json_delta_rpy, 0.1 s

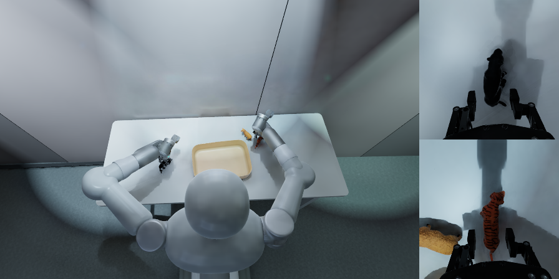R 596 -323 80, 23 -23 -95, -56 -83 7, 39. L 450 286 82, 16 24 -96, -43 -86 -28, 43. Camera -94 16 1294, 49 -1 -87, -4 -100 -1

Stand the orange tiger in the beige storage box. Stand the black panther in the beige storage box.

{"right": {"position": {"x": 2.2, "y": -2.3, "z": -13.7}, "rotation": {"roll": 0.2, "pitch": 0.1, "yaw": 0.0}, "grip": 0.57}, "left": {"position": {"x": 2.3, "y": 3.3, "z": -12.1}, "rotation": {"roll": 0.2, "pitch": -0.1, "yaw": -0.1}}}
